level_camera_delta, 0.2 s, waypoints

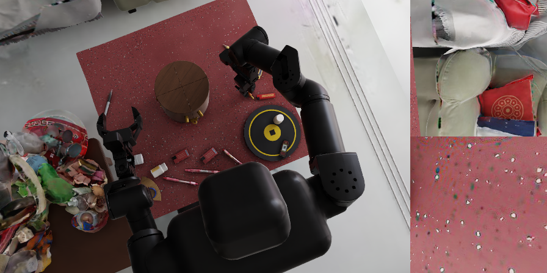R 179 1332 368, 17 97 -19, 74 0 67, 13. L -295 1077 244, -21 27 94, 98 -1 22, 94. Camera 1349, 0 99 13, 100 0 0

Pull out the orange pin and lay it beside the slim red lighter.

R500502501500500500515
